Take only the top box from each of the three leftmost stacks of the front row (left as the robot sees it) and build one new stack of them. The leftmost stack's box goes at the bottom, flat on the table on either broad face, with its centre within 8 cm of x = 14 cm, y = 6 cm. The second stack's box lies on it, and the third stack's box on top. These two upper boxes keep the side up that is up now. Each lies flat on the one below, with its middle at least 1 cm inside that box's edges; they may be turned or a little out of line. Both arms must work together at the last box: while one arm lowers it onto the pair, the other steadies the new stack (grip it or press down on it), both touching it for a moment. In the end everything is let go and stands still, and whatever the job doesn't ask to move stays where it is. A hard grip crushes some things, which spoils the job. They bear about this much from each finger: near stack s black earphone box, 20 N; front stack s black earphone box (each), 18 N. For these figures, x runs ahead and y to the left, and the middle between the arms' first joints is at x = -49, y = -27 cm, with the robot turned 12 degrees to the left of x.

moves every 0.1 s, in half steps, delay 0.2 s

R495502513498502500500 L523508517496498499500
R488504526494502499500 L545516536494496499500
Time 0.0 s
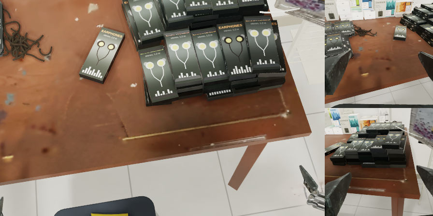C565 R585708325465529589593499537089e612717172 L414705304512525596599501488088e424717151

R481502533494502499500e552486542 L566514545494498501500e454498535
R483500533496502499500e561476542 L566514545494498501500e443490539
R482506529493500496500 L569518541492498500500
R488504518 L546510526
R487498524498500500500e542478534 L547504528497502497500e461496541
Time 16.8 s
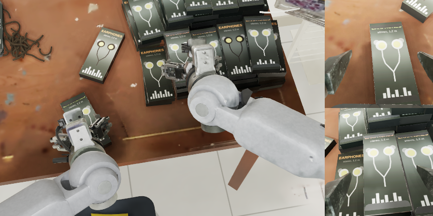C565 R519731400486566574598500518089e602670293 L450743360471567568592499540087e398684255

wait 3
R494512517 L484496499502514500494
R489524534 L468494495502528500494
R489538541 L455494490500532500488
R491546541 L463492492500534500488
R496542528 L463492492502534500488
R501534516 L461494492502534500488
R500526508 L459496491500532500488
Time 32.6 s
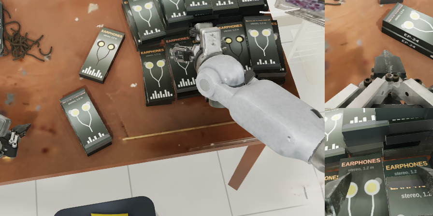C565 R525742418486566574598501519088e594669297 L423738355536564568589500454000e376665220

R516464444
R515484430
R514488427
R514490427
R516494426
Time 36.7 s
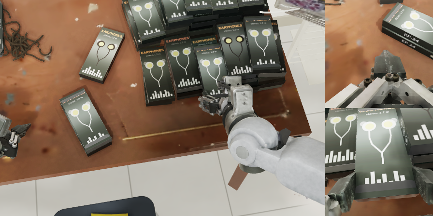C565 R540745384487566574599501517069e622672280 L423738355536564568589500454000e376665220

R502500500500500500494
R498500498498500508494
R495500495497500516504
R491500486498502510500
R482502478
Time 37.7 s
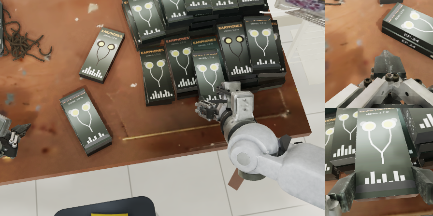C565 R537744379485567573599506515069e624672279 L423738355536564568589500454000e376665220

R482478498e495508503
R496498499e501512496
R496500499
hold
hold
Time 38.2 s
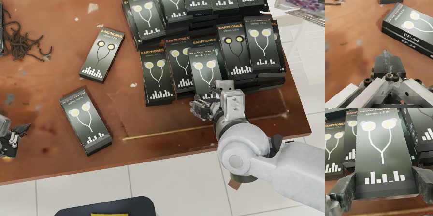C565 R534737377488567574599500516069e622672280 L423738355536564568589500454000e376665220

hold
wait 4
R472502486500496500500 L512504519500514500500
R446502474 L527508536500526500500
R428502466500490502500 L521508543500524500500
R426504466500486502500 L510508537500518500500
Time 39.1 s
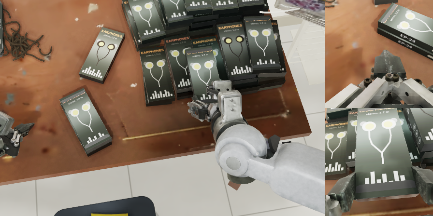C565 R531737376488566574599500517069e620672281 L426739357541564564585499447000e377666223

R431506467500486500500 L509508535502518500500
R456504478498492500500e482520506 L504504521502510500500
R458504479498492500500e482524506 L504504521500510502500
R444502476500490502500 L513506525500518502500
R429504466500486502500 L519504535500520500500
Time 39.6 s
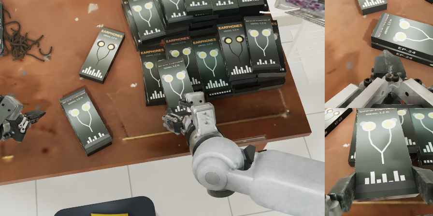C565 R516737369481567572597500526069e614675285 L431741364552564557575499433000e381668236

R454502476500490500500 L503506525500510500500
R456504476498492500500 L501508525500510502500e523514534
R442504473500490500500 L511510525500516502500
R429504466500486500500e463524512 L521506535502518498500
R456506478500492500500e476522505 L505506524500510500500
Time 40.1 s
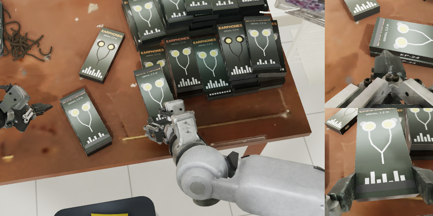C565 R502738363474567570594501534069e609678288 L435742370559565548563499422000e387669247

R456504478498492502500 L498516520500506502500
R444502474498490500500 L506522520500508500500
R431502469500488500500 L516528522500508500500
R453502480500492500500 L505522513
R455504480500492500500 L499520506
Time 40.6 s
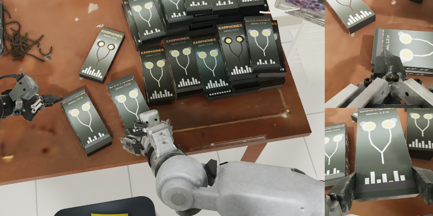C565 R488738356468567567590501543069e601682291 L440745376565564541554499416000e396672258

R446506476500490500500 L501520504
R431506469500488500500 L507524504
R455506480500492500500e468514505 L505516503
R462516486e467522503 L500512500
R464526488 L498510500
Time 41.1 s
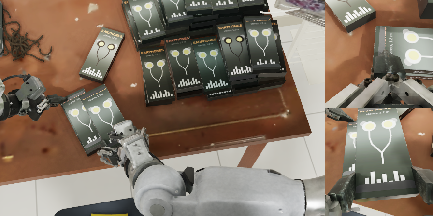C565 R474739350462567564586501550069e592684294 L441750378565564541553499415000e400675262

R460526485 L498510500
R470524489 L500508500
R483516494 L500506500
R492516498 L500506500
R497518503 L500506498
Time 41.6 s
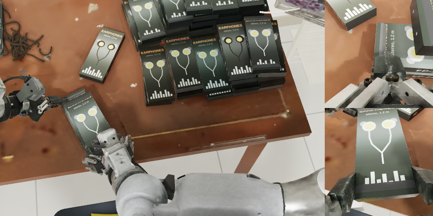C565 R465744347461567564586501551069e584688294 L441751378565564541554499416000e401676262

R498522502 L500504498
R498520502 L500504498
R498518502 L498506498
R498514502 L500504498
R498514500 L500504498
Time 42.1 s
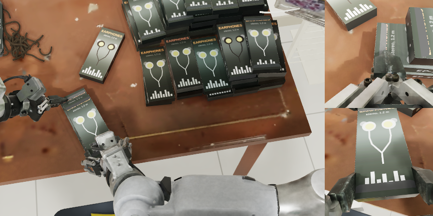C565 R464748347462567564586501551069e583690294 L441751378565564541554500416000e401676262

R498514500 L500504498
R500510500 L500504498
R500504500 L500504498
hold
hold
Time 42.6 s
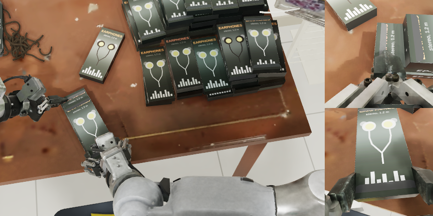C565 R464750348462567564586501551069e582690294 L441751378565564541554500416000e401676262

hold
L500504498
R500504500 L500506498
L500504498
L498504498
L498504498
L500504498
L500504498
L498504498
L498504498
L500504498
L500504498
L500504498
L500504498
L498504498
L498504498
R500500498498500500520 L500504498
R500500498498500500520 L500504498
R500498500500500500515 L498504498
R500494502502500500505 L498504498
R500494502 L500504498
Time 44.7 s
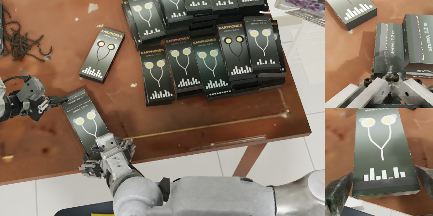C565 R464751347462567563586501551085e582691294 L441751378565564541554500416000e401676262

R500496502 L500504498
R500496502 L500504498
R509474486 L491478496
R516454471 L481450494
R518434463 L464428486
R521426459 L456412484
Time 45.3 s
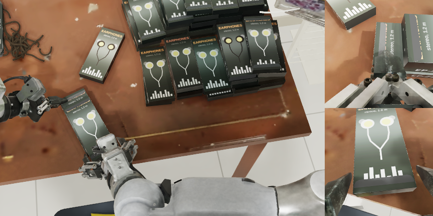C565 R466748345462567564586501551088e583690294 L440750377565565540554499416000e399675261

R521422461 L454416478
R518422463e518484502 L456418476
R510452480e510494500 L476444489
R499480494 L496470501
L507486504
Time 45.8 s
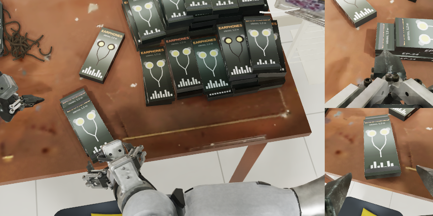C565 R471732336462567564586501551088e588686294 L429735371564565540554499416000e391667254

L503486505
L501486506
L501486506
L499488504
L499490504
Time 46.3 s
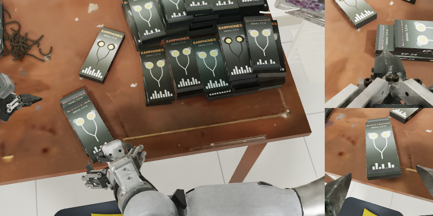C565 R471730336462567564586501551088e589685294 L429734370565565540554499416000e391666253

L500494502
hold
hold
hold
hold
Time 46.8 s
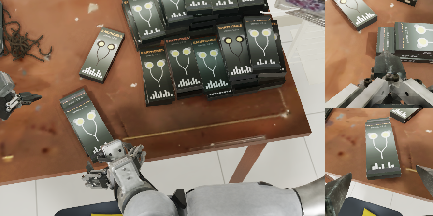C565 R471730336462567564586501551088e589685294 L429733371565564541553499416000e391666253

hold
hold
hold
hold
hold
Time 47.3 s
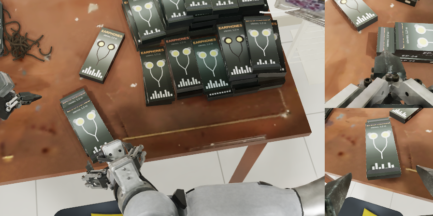C565 R471730336462567564586501551088e589685294 L429732371565564541554499416000e391666253

hold
hold
hold
hold
hold
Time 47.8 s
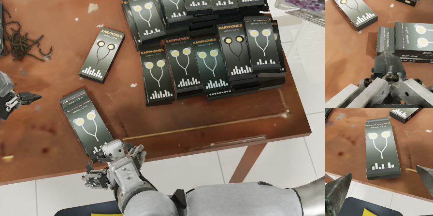C565 R471730336462567564586501551088e589685294 L429732371565564541554499416000e391666253

done
